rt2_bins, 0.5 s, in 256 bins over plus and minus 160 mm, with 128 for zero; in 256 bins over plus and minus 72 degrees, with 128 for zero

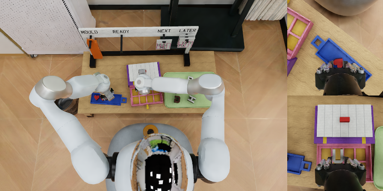R 472 51 280, 19 3 -98, 11 -99 -1, 37. L 427 276 240, 0 0 -100, -61 80 0, 33. Camera 32 32 1584, 29 1 -96, 0 -100 -1

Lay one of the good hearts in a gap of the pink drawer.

0 130 129 116 128 128 128 187 128 128 128 128 128 128 199
